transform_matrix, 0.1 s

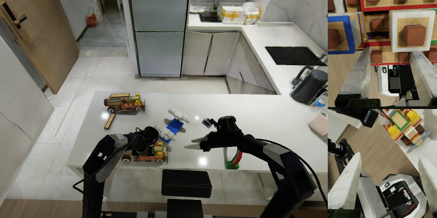R 312 -64 243, 14 85 -50, 70 -45 -56, 70. L 318 162 104, 25 0 -97, 2 -100 0, 45. Camera -76 50 957, 64 2 -77, 4 -100 1
right matrix: 0.702 0.697 0.144 0.312 0.268 -0.447 0.854 -0.064 0.659 -0.561 -0.501 0.243; gripper: 0.070
left matrix: 0.967 0.020 0.253 0.318 0.020 -1.000 0.005 0.162 0.253 0.000 -0.967 0.104; gripper: 0.045

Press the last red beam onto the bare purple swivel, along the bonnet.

right matrix: 0.703 0.697 0.143 0.312 0.269 -0.447 0.853 -0.064 0.658 -0.561 -0.501 0.243; gripper: 0.071
left matrix: 0.969 0.019 0.247 0.320 0.019 -1.000 0.004 0.161 0.247 0.000 -0.969 0.102; gripper: 0.000
